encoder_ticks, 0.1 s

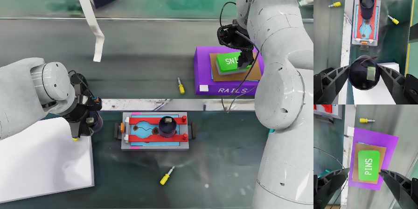R joints -147 82 92 -51 77 -12 70, 559 -272 181, 2 -7 -100, 99 17 1, 79. L joints 104 74 -91 -121 -86 6 -43, 325 196 174, 2 -17 -99, -100 -9 -1, 62. Camera 96 -2 859, 38 0 -92, 1 -100 1
370,2982,3099,1467,2927,1915,2845,79,3227,2887,1014,669,1066,2111,1564,62

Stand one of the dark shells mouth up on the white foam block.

318,2988,3103,1552,2928,1905,2880,79,3233,2826,1143,694,1161,2044,1563,49
